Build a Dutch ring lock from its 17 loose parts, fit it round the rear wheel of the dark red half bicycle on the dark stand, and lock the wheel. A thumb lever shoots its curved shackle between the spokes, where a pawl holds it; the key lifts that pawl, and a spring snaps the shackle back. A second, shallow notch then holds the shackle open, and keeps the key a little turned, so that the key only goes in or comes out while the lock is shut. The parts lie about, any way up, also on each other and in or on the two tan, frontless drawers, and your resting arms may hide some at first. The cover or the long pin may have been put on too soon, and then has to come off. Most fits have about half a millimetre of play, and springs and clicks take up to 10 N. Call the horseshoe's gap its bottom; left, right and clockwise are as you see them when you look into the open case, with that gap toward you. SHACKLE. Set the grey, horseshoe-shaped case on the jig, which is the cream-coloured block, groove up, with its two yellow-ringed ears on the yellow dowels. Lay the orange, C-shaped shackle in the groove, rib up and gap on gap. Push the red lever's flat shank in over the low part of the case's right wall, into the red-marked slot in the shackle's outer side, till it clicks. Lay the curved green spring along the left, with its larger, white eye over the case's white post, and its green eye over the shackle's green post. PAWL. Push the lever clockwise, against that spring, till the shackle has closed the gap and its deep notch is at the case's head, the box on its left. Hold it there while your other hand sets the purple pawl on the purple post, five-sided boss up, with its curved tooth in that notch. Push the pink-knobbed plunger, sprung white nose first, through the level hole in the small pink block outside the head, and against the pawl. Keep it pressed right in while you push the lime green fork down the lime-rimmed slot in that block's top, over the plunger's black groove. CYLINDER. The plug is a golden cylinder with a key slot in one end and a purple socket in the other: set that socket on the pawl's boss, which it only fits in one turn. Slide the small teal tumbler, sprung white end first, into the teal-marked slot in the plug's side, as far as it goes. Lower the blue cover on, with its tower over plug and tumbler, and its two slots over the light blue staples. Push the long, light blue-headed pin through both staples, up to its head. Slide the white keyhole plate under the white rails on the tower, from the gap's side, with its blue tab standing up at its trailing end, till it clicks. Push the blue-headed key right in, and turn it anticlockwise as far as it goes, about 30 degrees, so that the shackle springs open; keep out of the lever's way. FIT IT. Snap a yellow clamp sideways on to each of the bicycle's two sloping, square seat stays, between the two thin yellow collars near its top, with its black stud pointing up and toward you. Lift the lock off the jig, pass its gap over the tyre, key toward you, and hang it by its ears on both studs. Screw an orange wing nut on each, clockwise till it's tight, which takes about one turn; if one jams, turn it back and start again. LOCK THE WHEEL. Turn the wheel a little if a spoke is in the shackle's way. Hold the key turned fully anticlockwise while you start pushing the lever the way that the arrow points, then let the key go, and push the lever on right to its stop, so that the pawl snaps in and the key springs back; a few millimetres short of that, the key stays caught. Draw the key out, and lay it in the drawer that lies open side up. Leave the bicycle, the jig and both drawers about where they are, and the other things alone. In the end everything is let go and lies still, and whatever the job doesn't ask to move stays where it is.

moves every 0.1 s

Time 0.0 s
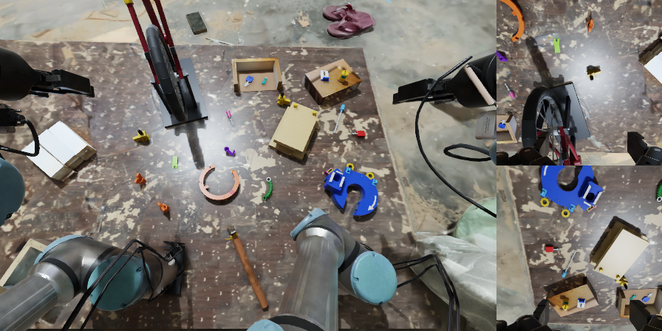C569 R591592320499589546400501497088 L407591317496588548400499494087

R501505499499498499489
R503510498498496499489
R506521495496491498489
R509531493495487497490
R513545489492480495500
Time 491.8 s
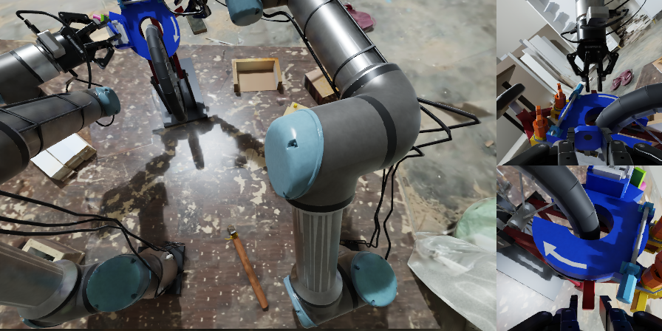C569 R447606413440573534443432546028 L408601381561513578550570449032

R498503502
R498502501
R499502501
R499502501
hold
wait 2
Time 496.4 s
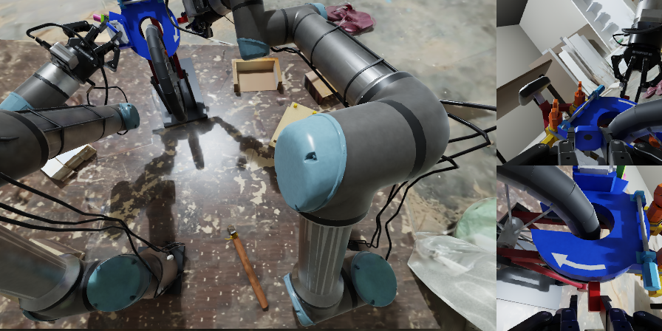C569 R450613408434562542469426560028 L408600381546497589571561465032

R501503497498503503500
R501504497498503503500
R501503498499503503500
R501502499
hold
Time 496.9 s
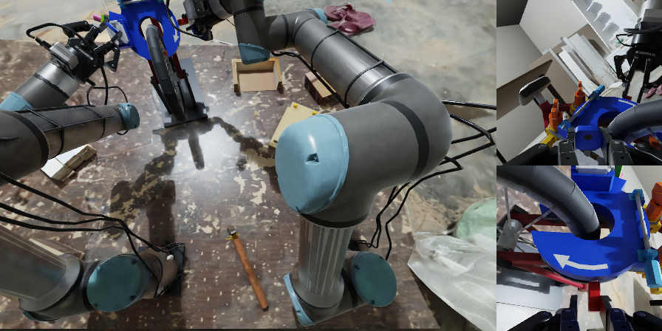C569 R450614408433560543473426561028 L408600381546497589571561465032

hold
hold
hold
hold
hold
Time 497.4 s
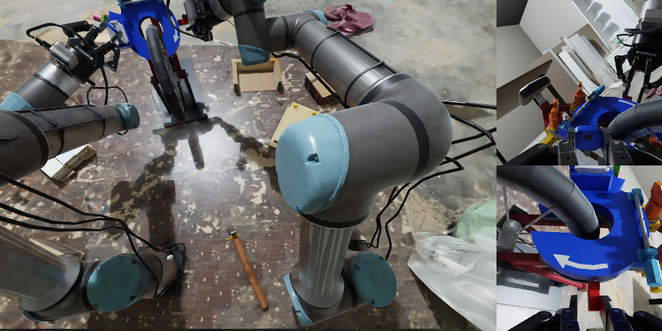C569 R450614408433560544474426561028 L408600381546497589571561465032

hold
L500500500500502503490
L500501500499504505490
L501501500498506507490
L501501499498507508490
L500501499498506506514
L500500499498504504514
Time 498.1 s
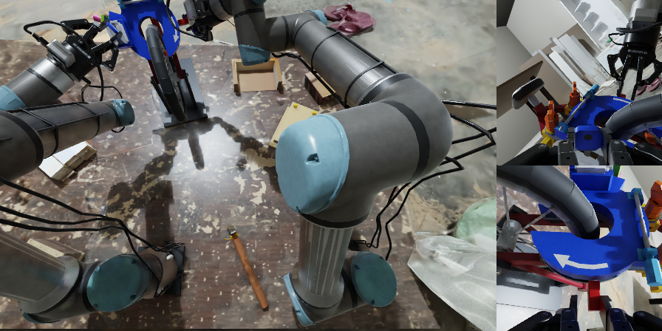C569 R450614408433560544474426562028 L408600381551501586565565460032

L500500500499502502514
L500500500499501501514
L500500500500501501511
hold
hold
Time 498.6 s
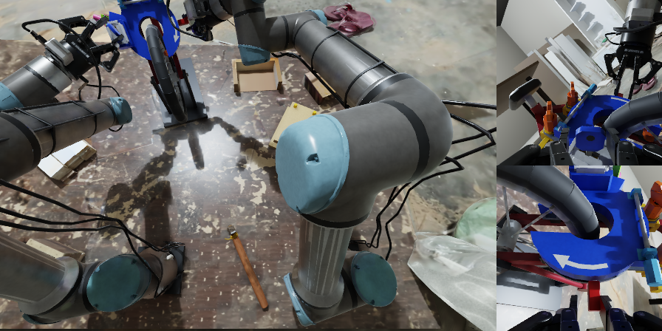C569 R450614408433560544474426562028 L408600381552503585563566459045

hold
hold
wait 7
R501505496498503504500
R502509492497507508500
R502512490496509510500
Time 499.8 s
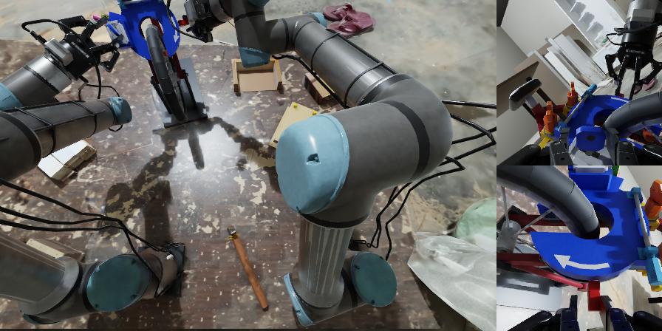C569 R450615407433559545477426563028 L407600381552503585563566459045

R502513487495512513500 L501500500499501501500
R502514486495514515500 L501500500499503503500
R501513486495513514500 L501500500498504504500
R500514485495514515500 L500498499499505506500
R499514484495514515500 L499498499499505506500
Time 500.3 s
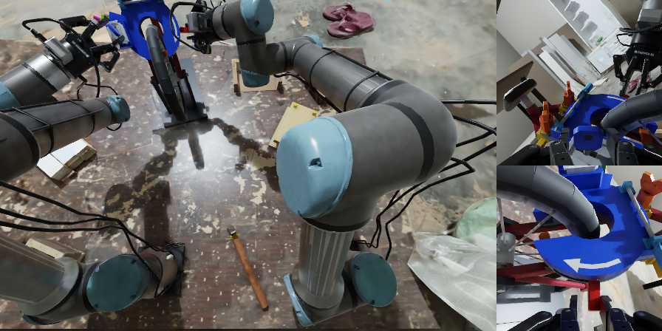C569 R451619404431551551496427568028 L408601381555506583560567456045

R499513485496513514500 L499498499499505506500
R498512485496513514500 L499498499499505506500
R497512486496512513500 L499498499499505506500
R497512487496512513500 L499497499499505505500
R497512488496510511500 L499497500499504505500
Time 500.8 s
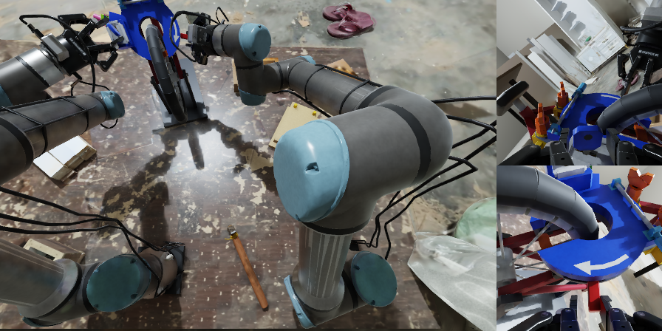C569 R451622400432544559515430570028 L408601381559511580554569452045

R496511489496509510500 L499497500499504504500
R496510490496508509500 L499498500499504504500
R496509490496508509500 L499498500499503504500
R496509491497507508500 L499498499500503504500
R496508492497507508500 L499497499500503503500
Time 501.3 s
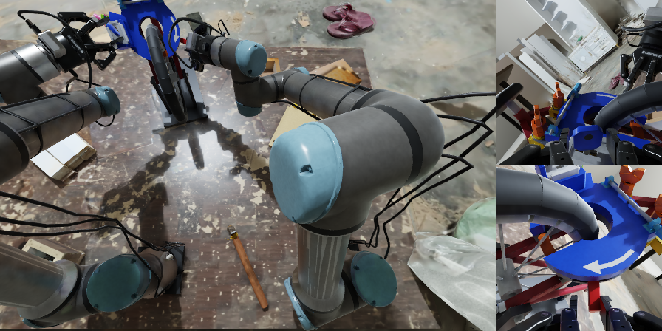C569 R450625397433540563528435571028 L408601381561514578549571448045

R497507493498506506500 L499497499500502503500
R497506494498505506500 L499497500500503503500
R497506494498505505500 L500498500499503504500
R497506494498504505500 L500498500499504504500
R497505495498504504500 L500498500499504504500
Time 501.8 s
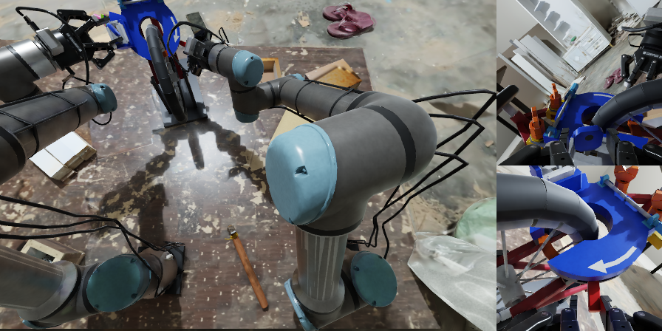C569 R449626395435537566536438570028 L408601381563517575544572446045

R497505495498504504500 L499498500499504504500
R497505496498503504500 L499498500499503504500
R497505496498503503500 L499499499500503504500
R497504496499503503500 L499499499500503503500
R497504496499503503500 L500499499500503503500
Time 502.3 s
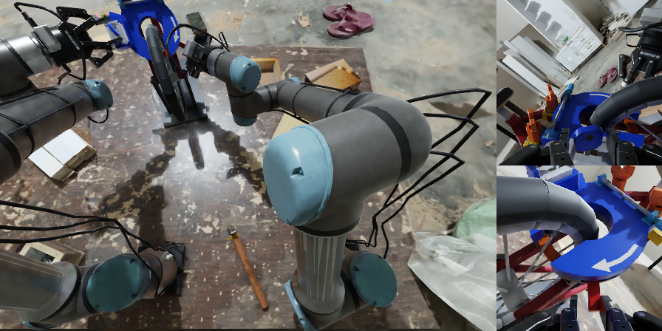C569 R448627394436536568541441569028 L408601381565521573539573444045

R498504496499502503500 L500499500500503503500
R498504496499502503500 L500498500499503503500
R498504496499502503500 L499498500499502503500
R498504496498502503500 L499498500499502503500
R497504497498503503500 L499499500499502503500
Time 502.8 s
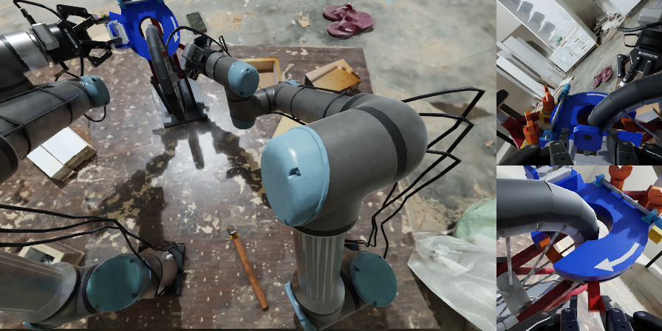C569 R448628393436534569544442569028 L408601381567524570535573442045

R497504497498503503500 L499499500500503503500
R497504497499503503500 L500499500500503503500
R498503497 L500499500499504504500
R498503497 L500499500499505506500
R498502497 L500499500498507507500
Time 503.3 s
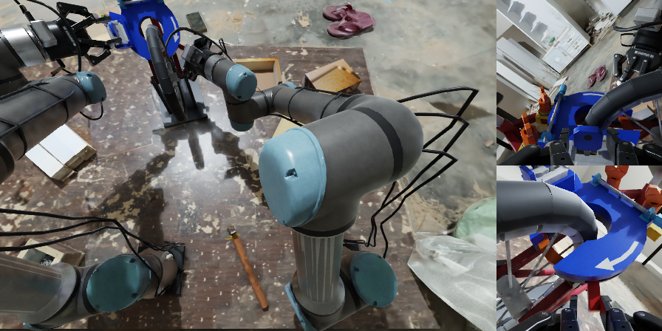C569 R448628393437533571547444568028 L408601381569527567530574440045

R498503498 L500499499498507508500
R499503498 L500499499498506506500
R499503498 L499499499499504504500
R499503498 L499499500500502502500
R499503498
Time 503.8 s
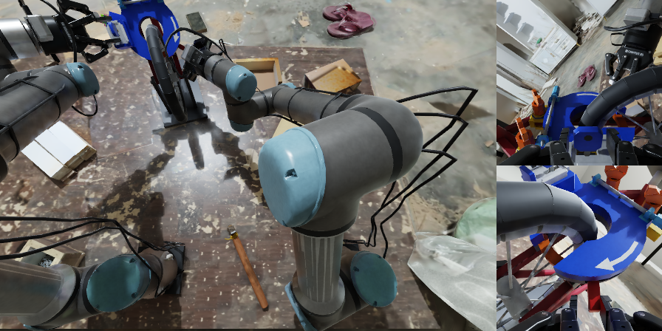C569 R448628393438532571548444568028 L408601381571533563522574437045

R499503498
R499503498
R499503499
R499503499
R499503499
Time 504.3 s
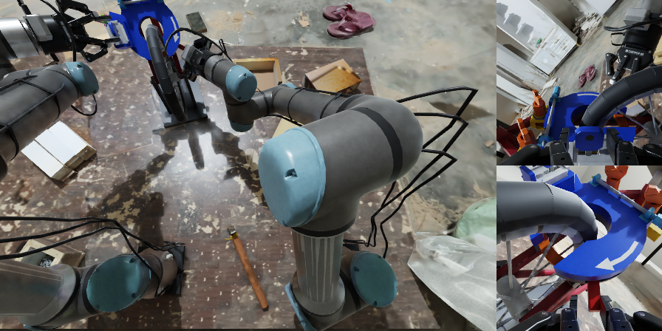C569 R448628393438532571548444568028 L408601381571532563522575437045

R499503499
R498503499
R498503499
R499502499
R500501500499497498500 L501503500
R501499502500496496500 L502504499499499499500
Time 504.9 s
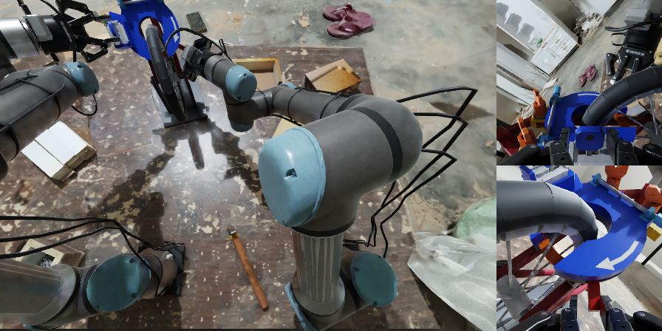C569 R448628393437533571547444568028 L408601381570532563522575437045

R502498504501494494500 L502503499499499499460
R503495505502493493500 L502503499499499499460
R504494506502493492500 L502502500499500500460
R505492507502492492500
R507491502502494494500 L501501500500500500467
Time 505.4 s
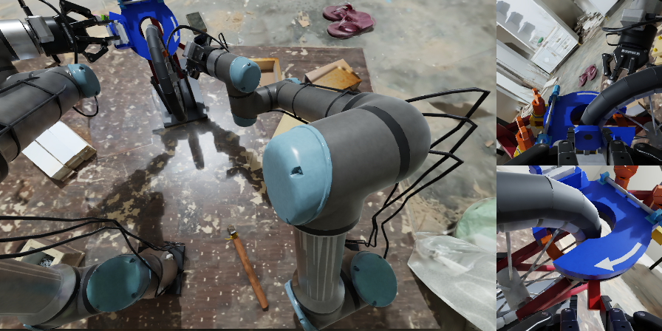C569 R448628394435537567538440570028 L408601381570532564523574437032

R509491497501496496500 L501500500500500500468
R510491493501498498500 L501500500500500500468
R511492491
R511493490
R510493490
